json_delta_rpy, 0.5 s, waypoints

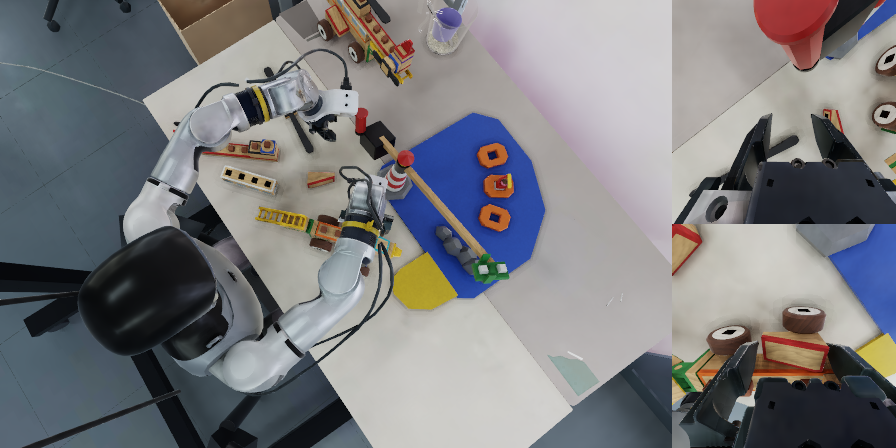R 317 -51 58, -1 -2 -100, 57 -82 1, 75. L 402 153 99, 28 -29 -91, -65 -76 4, 43. Camera 177 -135 900, 11 15 -98, 78 -63 0

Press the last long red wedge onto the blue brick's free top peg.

{"right": {"position": {"x": 4.1, "y": -0.2, "z": 56.3}, "rotation": {"roll": 0.5, "pitch": 0.6, "yaw": 0.1}, "grip": 0.92}, "left": {"position": {"x": -0.4, "y": -0.2, "z": -0.1}, "rotation": {"roll": 0.0, "pitch": -0.1, "yaw": 0.0}, "grip": 0.54}}
